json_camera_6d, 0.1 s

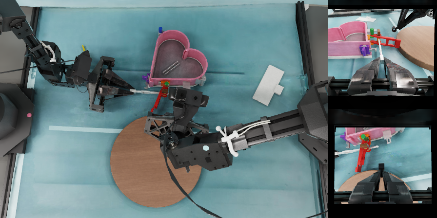R 31 22 779, 2 -34 94, 97 22 6, 4. L -95 -53 821, 97 20 14, -16 95 -25, 7. Camera 815, 4 -27 -96
{"right": {"position": [0.031, 0.022, 0.779], "rotation": [0.223, -0.916, -0.334, 0.975, 0.216, 0.059], "gripper": 0.004}, "left": {"position": [-0.095, -0.053, 0.821], "rotation": [0.185, -0.219, -0.958, -0.164, 0.954, -0.250], "gripper": 0.007}}

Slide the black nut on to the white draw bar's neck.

{"right": {"position": [0.039, 0.008, 0.786], "rotation": [0.157, -0.840, -0.519, 0.987, 0.148, 0.059], "gripper": 0.000}, "left": {"position": [-0.095, -0.053, 0.821], "rotation": [0.187, -0.219, -0.958, -0.164, 0.954, -0.250], "gripper": 0.000}}
